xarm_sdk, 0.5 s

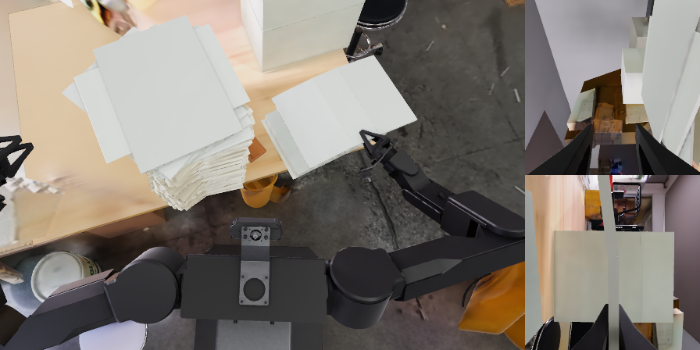R 443 -304 248, 71 70 -2, 1 1 100, 5. L 256 481 565, 56 -83 0, 0 0 -100, 34. Camera 0 -14 1223, 30 1 -95, 3 -100 0
right.set_servo_cartesian([443.4, -304.1, 248.1, 91.0, -0.1, 134.7])
right.set_gripper_position(45)
left.set_servo_cartesian([256.2, 480.5, 565.0, -90.0, 0.1, -146.2])
left.set_gripper_position(292)

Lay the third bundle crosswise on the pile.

right.set_servo_cartesian([446.6, -299.5, 366.6, 90.1, 0.6, 134.9])
right.set_gripper_position(0)
left.set_servo_cartesian([256.2, 480.3, 564.7, -90.1, 0.0, -146.3])
left.set_gripper_position(298)
